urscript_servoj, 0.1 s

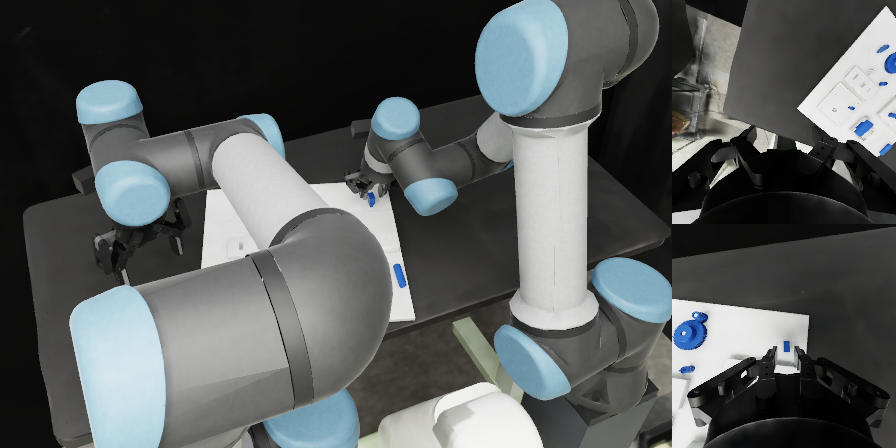R joints -174 -72 131 -173 -98 17, 514 -94 59, 42 -9 -90, -21 -98 0, 27. L joints -182 -109 126 -108 -90 -22, 341 370 208, 0 0 -100, 34 -94 0, 85. Camera -441 413 974, 67 -30 -68, -41 -91 0
servoj([-3.0318, -1.2536, 2.2795, -3.0216, -1.7097, 0.2884]) # right
rq_move(173) # right
servoj([-3.1798, -1.8969, 2.2052, -1.8794, -1.5721, -0.3865]) # left
rq_move(0) # left

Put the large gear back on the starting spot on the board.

servoj([-3.0110, -1.2976, 2.2260, -2.8957, -1.7120, 0.3284]) # right
rq_move(117) # right
